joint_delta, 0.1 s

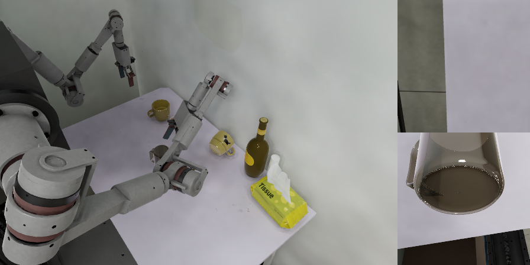R joints 149 -103 -107 -47 33 128 53, 408 -33 104, -49 16 -86, -33 -94 2, 77. L joints -114 -85 103 -113 -11 135 -19, 470 414 133, 0 3 -100, 2 -100 -3, 78. Camera 43 -710 908, 44 57 -69, 80 -61 0

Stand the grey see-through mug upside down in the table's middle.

R520500511501506515506501
